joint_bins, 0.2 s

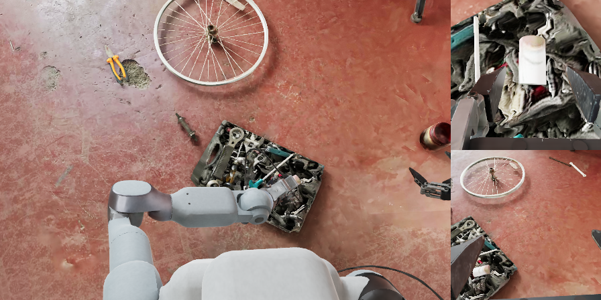R joints -133 52 110 122 52 -34 -51, 299 -464 539, 77 28 -58, 35 -94 1, 101. L joints 21 -75 72 -90 -69 29 -34, 311 -187 121, 31 -49 -82, -85 -53 0, 58. Camera 120 47 1452, 24 -1 -97, -5 -100 0

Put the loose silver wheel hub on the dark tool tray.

128 128 128 128 128 128 128 255 130 128 122 135 122 117 119 146
